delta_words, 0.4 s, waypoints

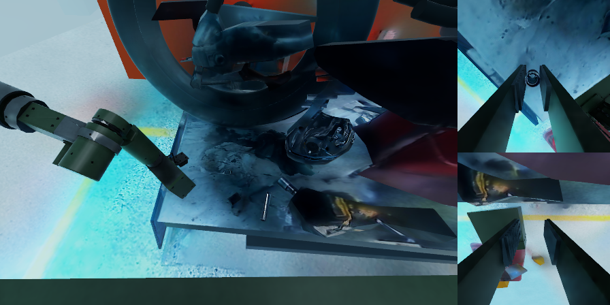R 407 333 125, 0 100 0, 100 0 -9, 31. L -125 507 295, 19 96 19, 71 1 -71, 17. Base. Head 0 52. Camera 555, 0 79 61, 100 0 0

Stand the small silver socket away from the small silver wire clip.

R close 1 L down 21 tipaway 0 close 10 E500500
